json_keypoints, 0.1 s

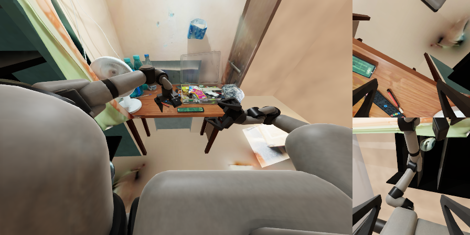R 362 -86 205, -4 95 30, -1 30 -95, 89. L 530 109 90, -1 0 -100, -54 84 1, 89. Base. Camera 64 62 461, 72 0 -70, 0 -100 0
{"right": {"points": [366.8, -200.1, 168.4, 362.3, -102.2, 256.6, 361.0, -69.4, 152.4]}, "left": {"points": [531.4, 108.7, 210.3, 500.4, 154.3, 90.6, 559.6, 62.9, 90.0]}, "base": [0.0, 0.0, 0.000]}

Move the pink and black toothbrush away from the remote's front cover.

{"right": {"points": [366.9, -200.3, 168.4, 362.4, -102.3, 256.5, 361.2, -69.5, 152.4]}, "left": {"points": [531.5, 108.7, 210.2, 500.3, 154.4, 90.6, 559.6, 63.0, 89.8]}, "base": [9.9, -1.7, 0.000]}
